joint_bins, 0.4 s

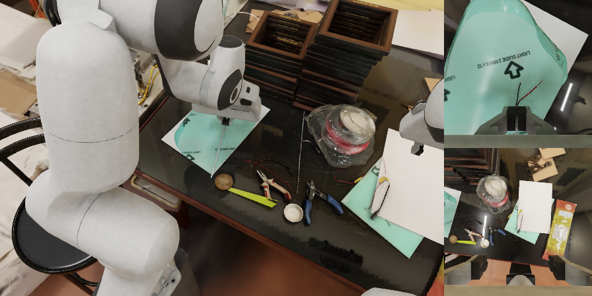R joints 0 -39 -1 -158 1 120 45, 333 -258 318, 1 2 -100, -1 -100 -2, 78. L joints -5 22 -1 -141 -4 158 35, 456 217 50, -8 -2 -100, 14 -99 1, 3. Camera -98 22 833, 50 19 -85, 35 -94 0

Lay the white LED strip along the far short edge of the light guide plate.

128 128 128 128 128 128 128 254 132 135 139 141 114 121 97 0
